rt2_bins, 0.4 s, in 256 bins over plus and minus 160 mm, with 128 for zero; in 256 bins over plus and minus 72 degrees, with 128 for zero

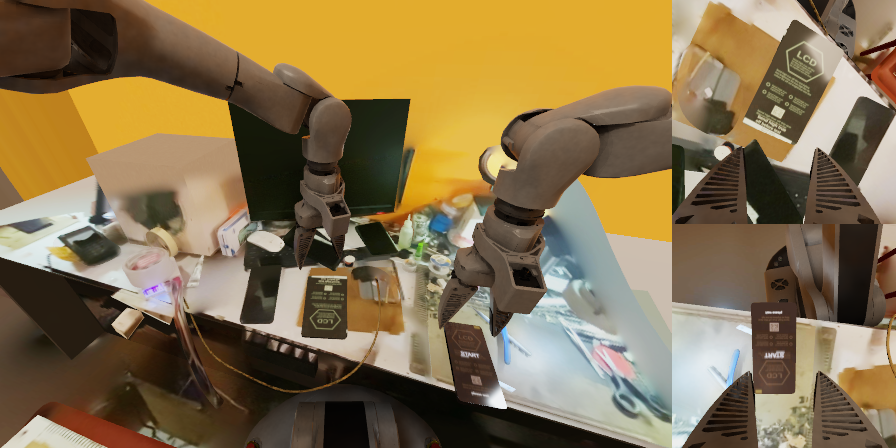R 196 -223 78, 1 0 -100, 18 98 0, 82. L 383 61 79, 10 6 -99, -41 91 1, 90. Base. Camera -120 23 508, 84 0 -55, 0 -100 0

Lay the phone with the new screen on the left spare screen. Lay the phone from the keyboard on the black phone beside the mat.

0 107 120 110 128 130 128 77 205 142 132 130 119 166 65 128 128 128
